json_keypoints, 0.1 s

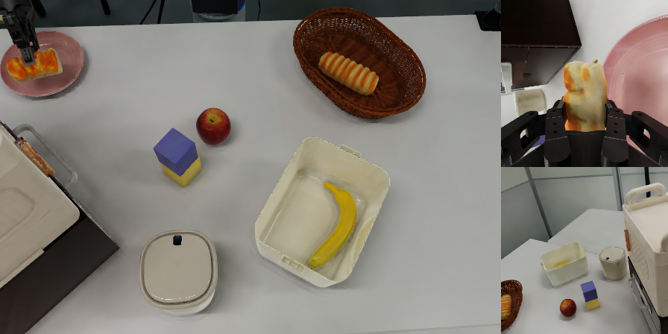R 446 -382 94, 79 29 -55, -52 -18 -84, 39. Camera 1063 111 862, -43 1 -90, -2 100 2
{"arm": {"points": [352.1, -416.5, 159.8, 461.5, -376.7, 118.5, 431.2, -387.2, 69.5]}}

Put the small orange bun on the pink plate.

{"arm": {"points": [352.1, -415.4, 147.0, 451.5, -378.9, 89.6, 441.1, -382.5, 72.9]}}
